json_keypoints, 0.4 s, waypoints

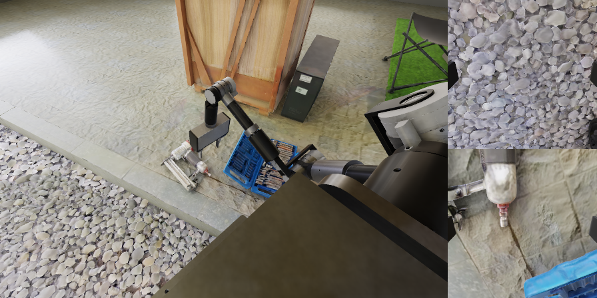R 581 -381 145, 13 0 -99, -1 -100 0, 82. L 531 415 212, -1 0 -100, -1 -100 0, 82. Base. Head -42 50. Camera 126 -53 822, 48 -43 -77, -67 -74 0
{"right": {"points": [566.0, -381.3, 264.4, 581.8, -330.3, 145.5, 580.7, -432.0, 145.2]}, "left": {"points": [532.5, 414.4, 331.8, 530.4, 363.9, 211.7, 531.8, 465.9, 212.0]}, "base": [0.0, 0.0, 0.000], "head": [-0.728, 0.872]}

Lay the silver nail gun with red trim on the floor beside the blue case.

{"right": {"points": [631.4, -351.8, 212.7, 657.9, -301.0, 95.6, 655.4, -402.7, 95.2]}, "left": {"points": [532.6, 414.4, 331.6, 530.3, 364.0, 211.4, 531.7, 465.9, 211.9]}, "head": [-0.727, 0.872]}
